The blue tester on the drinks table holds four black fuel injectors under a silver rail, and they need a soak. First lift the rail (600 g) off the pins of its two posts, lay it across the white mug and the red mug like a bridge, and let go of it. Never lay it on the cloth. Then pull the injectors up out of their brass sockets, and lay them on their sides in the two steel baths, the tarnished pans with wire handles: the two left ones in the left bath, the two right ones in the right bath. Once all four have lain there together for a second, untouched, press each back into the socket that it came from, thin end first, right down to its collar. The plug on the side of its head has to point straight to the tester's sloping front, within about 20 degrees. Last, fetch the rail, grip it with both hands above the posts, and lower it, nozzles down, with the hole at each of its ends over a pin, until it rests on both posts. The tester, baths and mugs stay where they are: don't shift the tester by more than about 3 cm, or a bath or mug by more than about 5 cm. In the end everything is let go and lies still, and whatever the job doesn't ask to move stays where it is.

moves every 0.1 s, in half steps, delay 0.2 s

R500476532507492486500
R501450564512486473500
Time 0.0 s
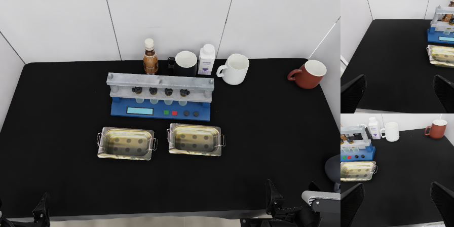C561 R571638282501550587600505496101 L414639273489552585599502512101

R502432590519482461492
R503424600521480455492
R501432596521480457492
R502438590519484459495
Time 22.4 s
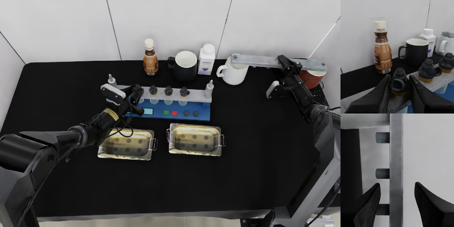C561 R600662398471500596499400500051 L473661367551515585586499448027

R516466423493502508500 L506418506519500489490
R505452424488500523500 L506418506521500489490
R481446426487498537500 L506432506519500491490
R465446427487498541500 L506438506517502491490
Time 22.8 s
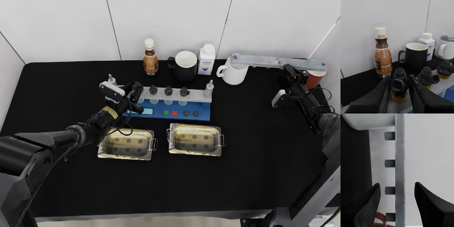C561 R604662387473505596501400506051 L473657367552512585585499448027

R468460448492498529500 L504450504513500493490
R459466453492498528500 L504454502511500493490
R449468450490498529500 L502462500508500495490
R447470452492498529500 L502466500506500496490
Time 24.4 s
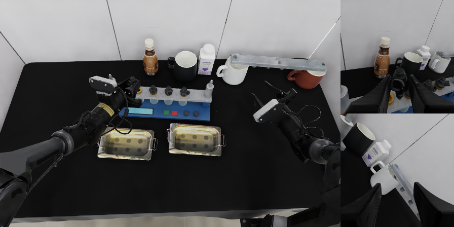C561 R570649358465512593558425532048 L472644361546520587588477459027

R441494478492502522495 L498494478481492485490
R433496479490502523495 L496496476479492484490
R421496476488502527500 L492496471475490482490
R443496482491502519500 L496496476481492487490
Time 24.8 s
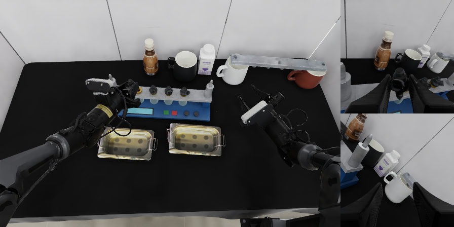C561 R558649354463514592567435536045 L471644358543527586588466466027

R443498486490502521500 L496498476481492487490
R435502487490502525500 L494500473477490484490
R421504484488502529500 L494500470475488482490
R421510488486502531500 L492500467471486480490
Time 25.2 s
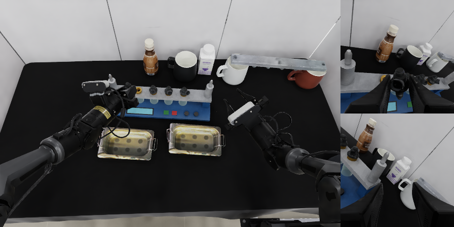C561 R546650352461515591574446541044 L469644354541534585587457475027

R420518494482502533500 L492502465471486478490
R432522499484502529500 L492504469473488480490
R433522509484502531500 L492506467471488480490
R431524517483502535500 L490508465467486480490
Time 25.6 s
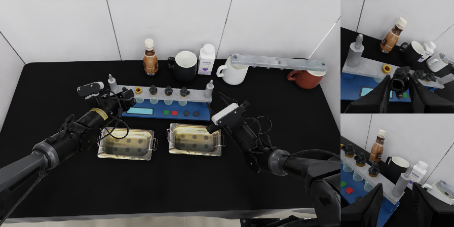C561 R532652349458516589582464545044 L467645350538543582584446490027

R445516518490502529500 L494506472473488482490
R452520529490502533495 L492506469473486482490
R453528539487500537495 L490504469469482480490
R464518532490500529500 L494500477477486484490
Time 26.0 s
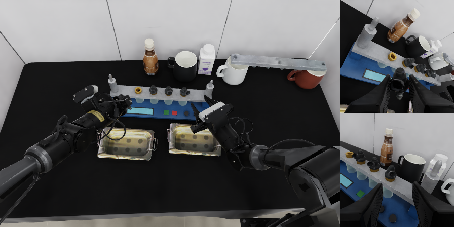C561 R521657351456519588586483547043 L465647345536553577578438506027

R481504517497500518500 L492502477475482484490
R490492503502498506500 L490502475473482484490
R494490502 L488506471467480480490
R494490502 L490508469463480479490
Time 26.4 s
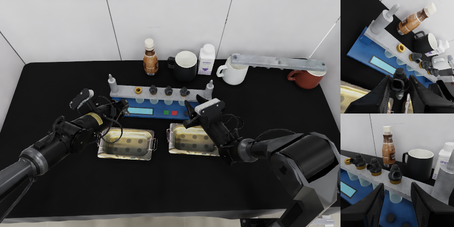C561 R517661356455519587589499546040 L463650340534562571571434524027

R494490502 L490510471461476479490
R496492500 L490512471461476479490
R496494500 L488514473461474479490
R496496500 L490516473461476481490
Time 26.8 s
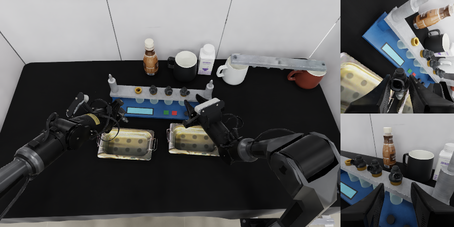C561 R517661356454518587588499547040 L461653335532573560561435546027

L492516475459474481490
L494520475459474483490
L496524478457474483490
L496526478457476485490
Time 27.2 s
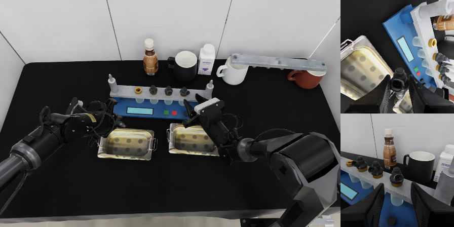C561 R516660356454517587588499547040 L459656331531582548546443568027

L497528480457476485490
L497528480457476485490
L499526482455476487490
L501526482455474487490
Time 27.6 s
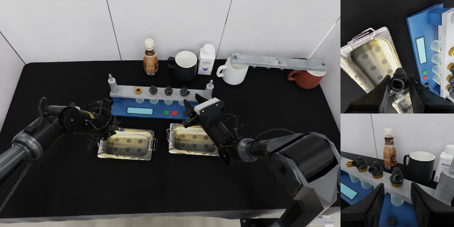C561 R516660356454517587588499547040 L457660327531589533532458585027

L501526484455474487490
L501528484455476487490
L505518488469484490490
L507514490476490494490
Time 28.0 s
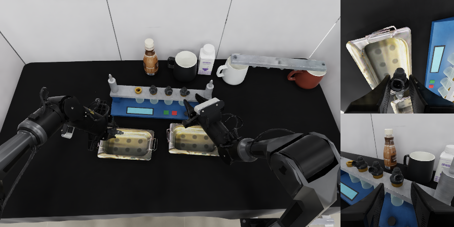C561 R516660356454517587588499547040 L456665325533593515516478596027

L507514492482492495490
L507516492482494495490
L505516492482494495490
L505516492484494497490
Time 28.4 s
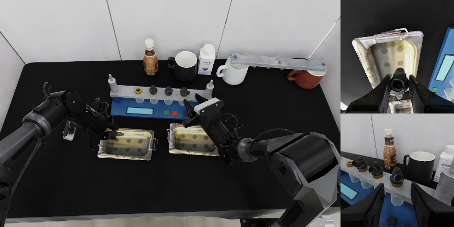C561 R516660356454517587588499547040 L456668324534594506509490599027

L505516492484494497490
L506510494486496497490
L506504494490498495490
L506500494494498496490
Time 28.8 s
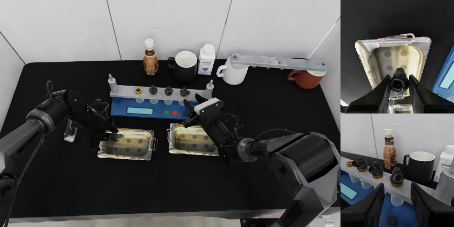C561 R516660356454517587588499547040 L455671324535594500506497600027

L506498494
L506500494
L506500494
L506500494
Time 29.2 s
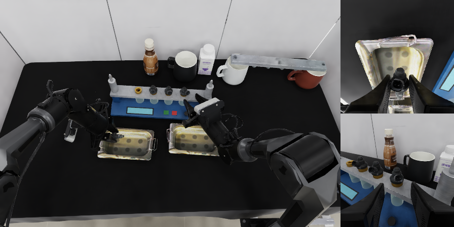C561 R516660356454517587588499547040 L455671324535594499505499600027

L504500496
hold
hold
hold
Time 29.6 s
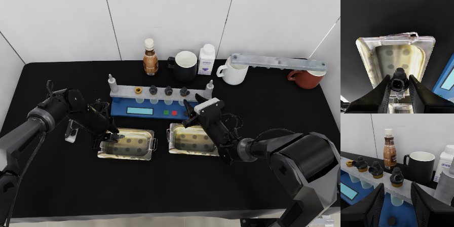C561 R516660356454517587588499547040 L456671323536593498505500600027

hold
R493504510 L502512500498500496490
R486508521 L504526498498500494490
R482512531 L502538498497502490490
R484516533 L500542500499502490490
R488516525 L500532504501500492490
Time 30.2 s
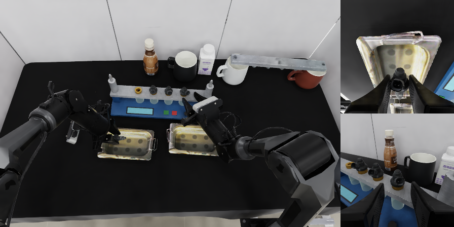C561 R514660358453516587588499547040 L457673322539592495505503600027

R491516519 L500526506502500494490
R493514518 L500522504500500494490
R493514516 L498522502
R495512512 L498518502500500496490
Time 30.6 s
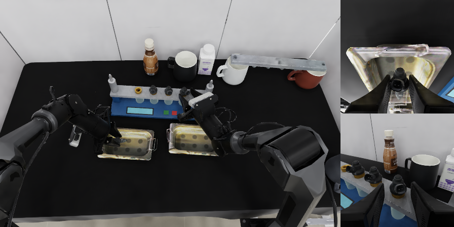C561 R512661363453515587588499548040 L457678322543590495505503600027

R497512510 L498518502
R497512508 L496518502500500496490
R500512506 L496516502
R500512504 L496514502502498496490
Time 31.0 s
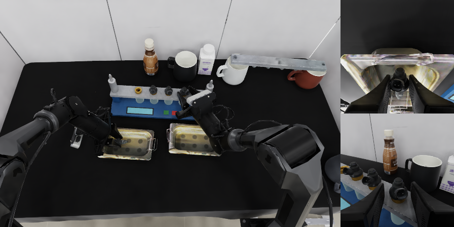C561 R511661365453515587588499548040 L457681322545589494506504600027

R500512504 L498514502
R502510502 L498510502
R502510502 L498506502
R502510500 L496504502500500500514
